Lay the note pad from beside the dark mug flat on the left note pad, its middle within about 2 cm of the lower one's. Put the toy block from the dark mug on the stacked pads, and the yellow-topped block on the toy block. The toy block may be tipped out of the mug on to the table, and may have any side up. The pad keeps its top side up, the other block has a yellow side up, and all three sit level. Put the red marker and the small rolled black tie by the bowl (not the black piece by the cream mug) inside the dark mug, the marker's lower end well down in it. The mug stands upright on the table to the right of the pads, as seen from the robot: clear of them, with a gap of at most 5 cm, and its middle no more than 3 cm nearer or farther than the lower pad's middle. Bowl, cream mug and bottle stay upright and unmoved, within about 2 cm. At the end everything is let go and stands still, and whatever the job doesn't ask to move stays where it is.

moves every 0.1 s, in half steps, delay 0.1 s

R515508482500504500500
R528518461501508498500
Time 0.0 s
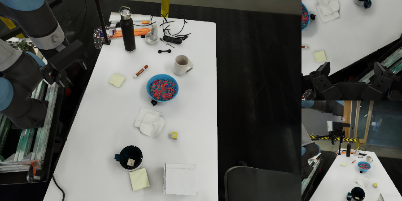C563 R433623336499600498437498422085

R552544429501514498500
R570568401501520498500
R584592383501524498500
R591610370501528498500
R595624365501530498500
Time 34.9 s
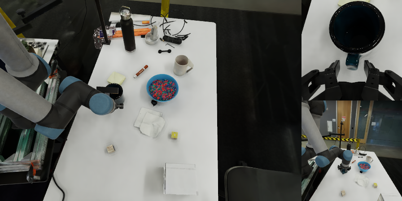C563 R447703347489591540599511501048

hold
hold
hold
hold
hold
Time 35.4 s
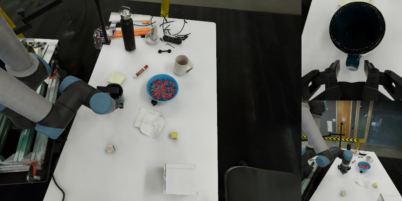C563 R447703347489591540599512501048

R499478491
R499456485
R512426479503504492500
R526402473505508485500
R577426486514526477500
R623456500522542472500
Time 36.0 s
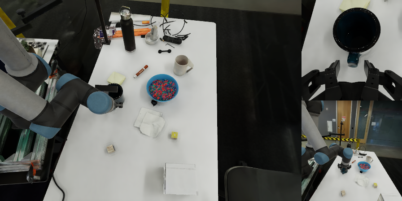C563 R449695345492591542600509499048

R664494514530556474500
R691524521536566476500
R701544524539568479500
R702558527540570482500
R681562526537562485500
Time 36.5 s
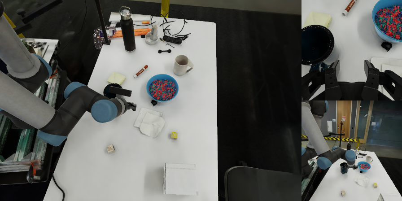C563 R475696347518582554595499469048

R660564525534556486500
R624556521527544490500
R593550517520536490500
R559534512513524494500
R535522508508514496500
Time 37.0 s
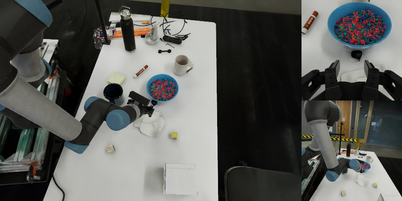C563 R495705350537572558584500446048

R518512504505508498500
R509506503
R504502501
hold
hold
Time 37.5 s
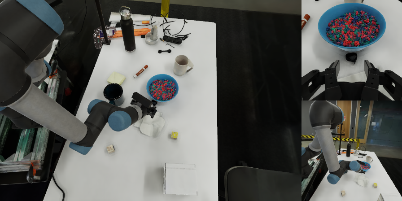C563 R498706351540571558582501443048

hold
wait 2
R506516513
R513530523
R521546537
R529558546500502500500
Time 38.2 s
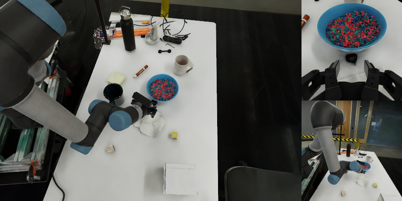C563 R498708352540570558582501443048

R528554543
R525546538
R519532525
R511520517
R508512509498500499460
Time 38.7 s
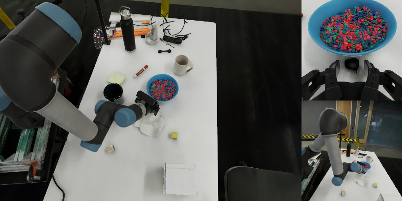C563 R502715358541570558582501442048

R505506504498500499460
R501504503498500499460
hold
R500502500500500500460
R500502500499500502470
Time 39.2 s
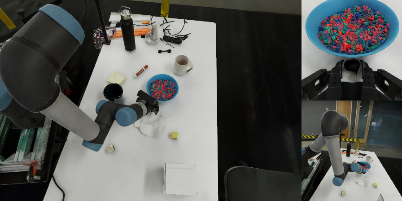C563 R503716359541570558582500442030

R500502500499500502470
R500502500499500502470
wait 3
R489486488
R482470477
R465440461
R451414445497500503490
R425396460483502513490
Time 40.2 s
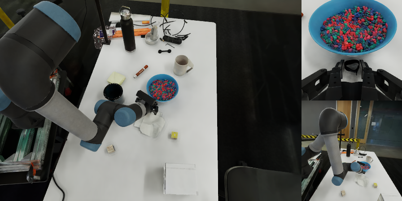C563 R501713357540571558582500442029

R403384480469504521490
R376382504455504533490
R355384522444504540490
R335396537438504544490
R323408543436504546490
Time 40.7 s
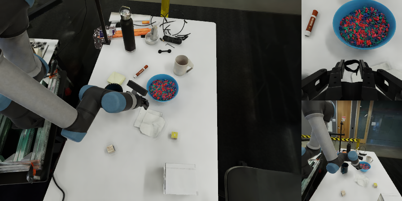C563 R484695355529586541581501441029

R322430545438504544490
R326448544441506543490
R345468538447504537490
R364484534455504533490
R394494525464502526490
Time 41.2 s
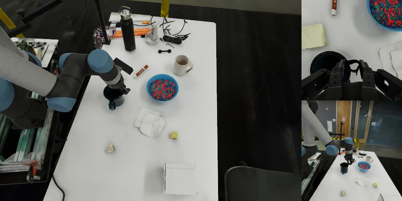C563 R459687362508599512579501439029

R417498520472502520490
R445500513483502513490
R466500507491500508490
R480500504
R489498502
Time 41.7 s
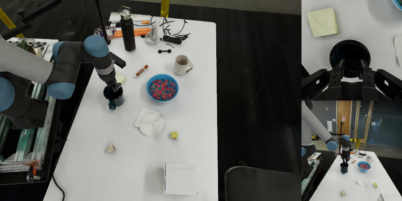C563 R450687364500600501578500438029

R493498502
R496498501
R496498501
hold
hold
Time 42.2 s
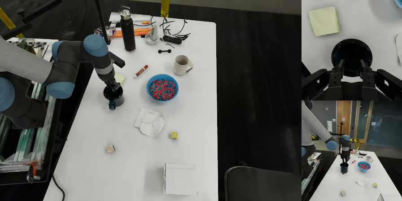C563 R449687364500600500579500438029

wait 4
R500516500
R500530500
R500552500
R498568499
R498570499
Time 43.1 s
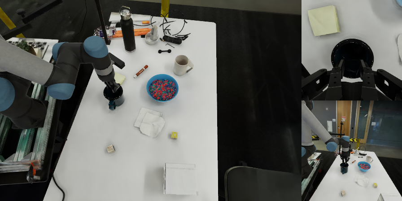C563 R449690364500600501579500438029

R498568499
R500550500
R500534500
R500520500498502499514
R500512500498502499506
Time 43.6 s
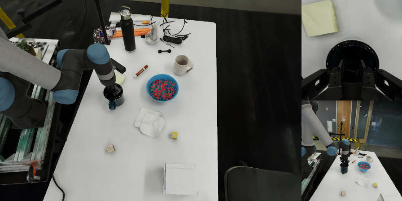C563 R449698365500600501579500438029

R500508500500502500506
R500504500500500500506
R500502500500500500506
hold
hold
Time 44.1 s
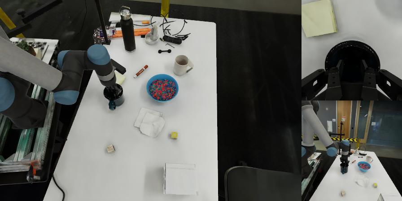C563 R449699365500600500578500438035

hold
hold
R498478499499500502493
R498458499499500502493
R513432517503500497493
R528410535509500492490
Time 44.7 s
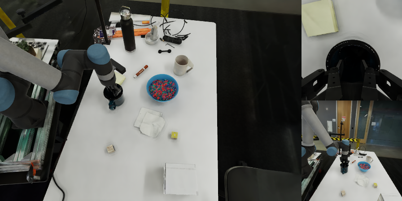C563 R448698365500600500578500438033

R558424573518500485504
R582442606527500477505
R599478631532500473505
R610508647536500470506
R608540647538500471500
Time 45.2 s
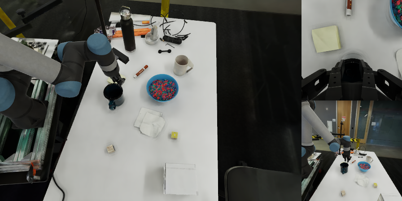C563 R459689378509599512578500438034

R604562641538500471500
R590572621532500473500
R576574604529500476500
R559562581524500481500
R544550562518500485500
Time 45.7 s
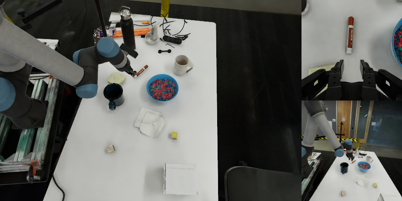C563 R471698395521594527578500438033

R531534540511500491500
R519520525506500494500
R512510515
R506504508
R505500504
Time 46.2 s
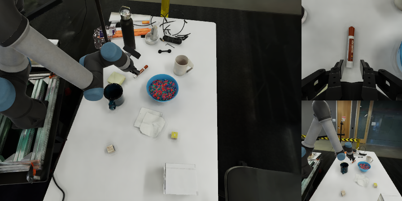C563 R476703401526591532578500438033

R503498503
R504498501
hold
hold
hold
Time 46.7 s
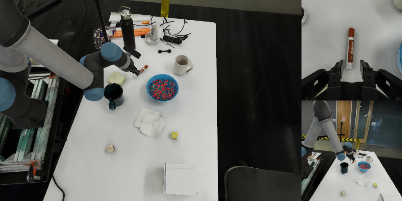C563 R476703402526591533578500438033

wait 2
R501520504
R501538509502502501500
R504560514
R504574518
R505570516
R506562515
R503542510
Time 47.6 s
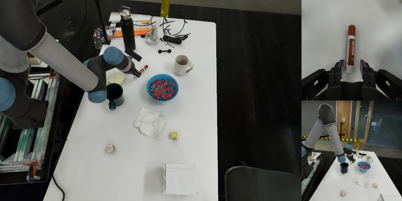C563 R477711404526590533578500437033

R502526505
R501514503498502499467
R500508500498502499467
R500504500498502499467
hold
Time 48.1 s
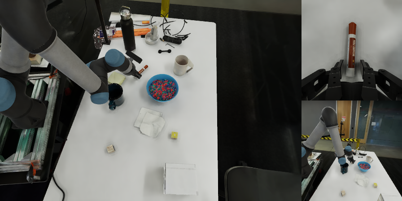C563 R477715405527591533577500437029

R500502500500500500475
R500502500500500500484
R498502499500500500484
R498502499499500502484
hold
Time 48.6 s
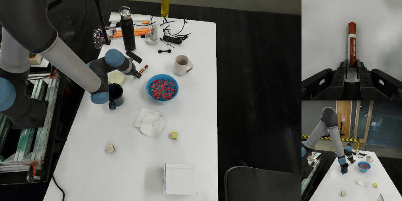C563 R477716405527590533577500436016

hold
hold
R497478497
R497454497
R494414494497498503490
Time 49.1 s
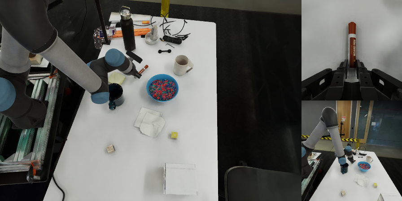C563 R478715405527591532577500436016

R492378491494494504490
R482366471481484513490
R473362455468474521490
R459368429451464526490
R447372408439456530490
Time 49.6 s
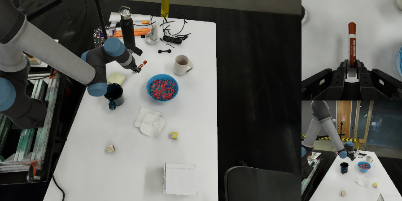C563 R476698401519595525581499442016

R436378390431452529490
R429384379425448527490
R426388371423448527490
R423392366421446526490
R423398362420446523490
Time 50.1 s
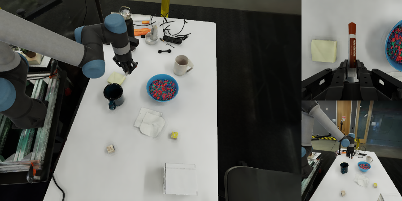C563 R467683386503600495593495463016

R423404360420446523490
R427416367423450520490
R433428374427452517490
R440446391436458514490
R446462403443464512490
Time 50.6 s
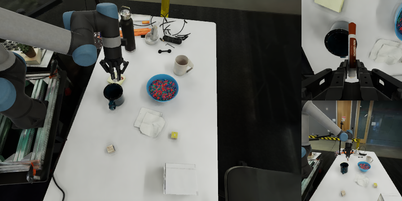C563 R456671366499589455599496491016

R458478424455472508490
R465490442465478505490
R476496460478486503490
R485498476487490502490
R490498486493494502490
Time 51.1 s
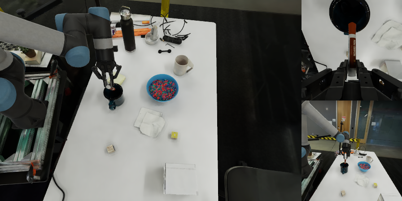C563 R450668354504576436600500506016

R494498494
R495498496
R496498499
R496498499
hold
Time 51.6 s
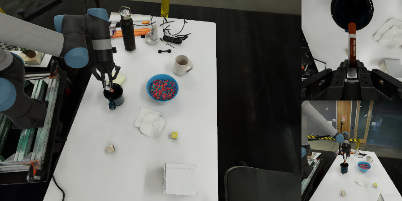C563 R450668354505575435600500507016

hold
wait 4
R499518508
R499536516
R497560527
R497578535
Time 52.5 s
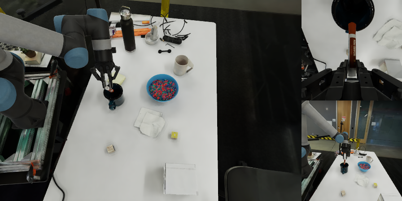C563 R449669354505576435600500508016

R497590539
R497596541
R497588539
R497580535
R498558525
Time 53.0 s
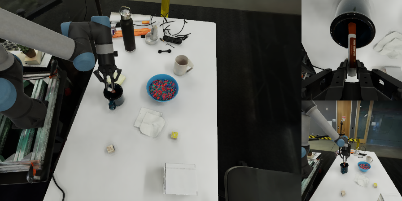C563 R449681360505576435600500508016

R499540516
R499524510500500500516
R500514506500500500516
R499510502500500500516
R499506502500502500516
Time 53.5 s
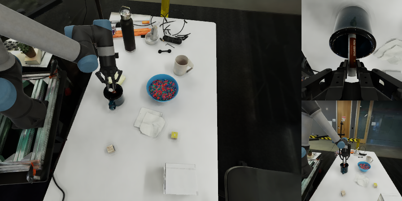C563 R449687362505576435600500508016

R500506500500502500515
hold
hold
hold
hold
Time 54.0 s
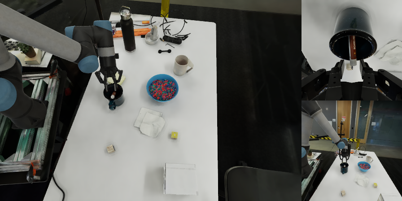C563 R449688362504575435600500507032

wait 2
R499476508
R500456519
R498428512506496500500
R499408504511492499500
R500434449523484501500
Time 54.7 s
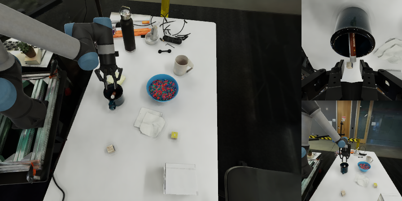C563 R449684364504576435600501507032

R502466395534476505500
R503502349542470508518
R504528320547466510518
R503546306549464510518
R502556302551464511518
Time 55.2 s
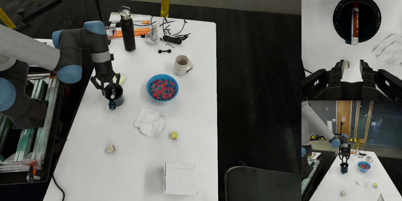C563 R449681345508588453598503521039

R500566301551464511511
R500570301551464513500
R501576306550464515500
R500580308550464515500
R500578327545468515500
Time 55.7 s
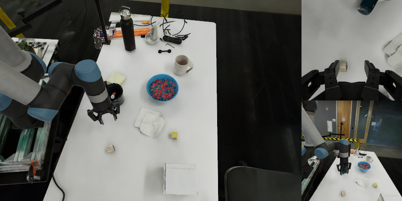C563 R450691316506598480592503539050

R498572345540470514500
R498560377532478511500
R498548406524482510500
R498532438514488507500
R498520463509492503500
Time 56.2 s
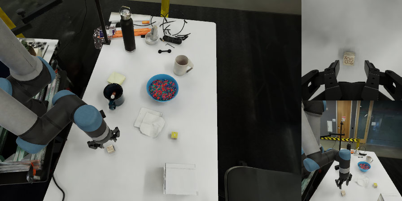C563 R450701296501600498586500551050

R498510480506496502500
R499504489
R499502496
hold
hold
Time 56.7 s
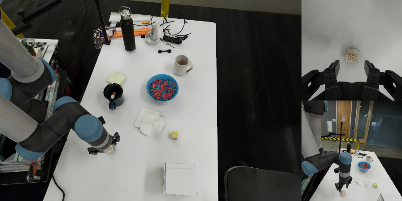C563 R450702293500600500585500552050

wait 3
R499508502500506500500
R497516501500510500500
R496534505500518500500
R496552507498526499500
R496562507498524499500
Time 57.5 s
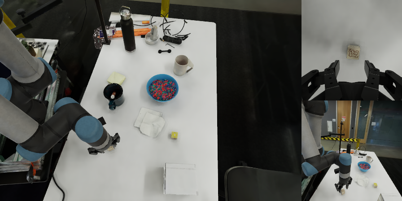C563 R450704293500600501587500549050

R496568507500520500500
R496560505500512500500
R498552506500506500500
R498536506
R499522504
